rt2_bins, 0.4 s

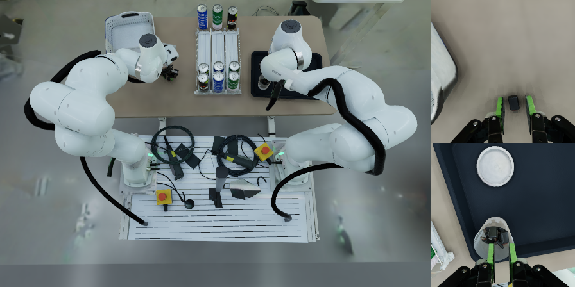R 358 -265 101, 0 0 -100, -25 -97 0, 19. L 407 247 17, 10 -3 -99, -23 -97 1, 34. Camera -242 6 1151, 24 0 -97, -1 -100 0

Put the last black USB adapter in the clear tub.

0 141 91 143 128 129 141 196 127 128 128 128 128 127 254
